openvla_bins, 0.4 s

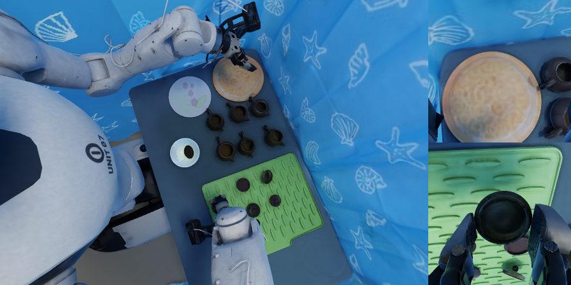R 19 225 705, -15 8 99, -35 -94 3, 52. L 122 -303 676, 80 -6 60, 21 96 -19, 120. Camera 821, 1 -18 -98

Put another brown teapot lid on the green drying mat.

148 157 134 129 133 127 24 128 128 128 128 128 128 255
